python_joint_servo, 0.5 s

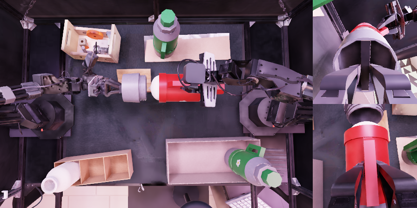R joints -17 -19 22 15 48 -24, 89 -87 266, 1 64 -77, 100 -1 1, 14. L joints 38 -7 66 47 -67 -90, 88 108 197, -4 -100 1, -38 2 93, 13. Camera -13 -3 857, 7 0 -100, -2 -100 0
right.servo_j([-0.304, -0.333, 0.392, 0.254, 0.844, -0.423])
right.gripper.move(0.014)
left.servo_j([0.656, -0.115, 1.157, 0.813, -1.175, -1.578])
left.gripper.move(0.013)

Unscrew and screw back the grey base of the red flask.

right.servo_j([-0.303, -0.327, 0.380, 0.253, 0.845, -0.422])
right.gripper.move(0.000)
left.servo_j([0.651, -0.114, 1.140, 0.807, -1.171, -1.579])
left.gripper.move(0.000)
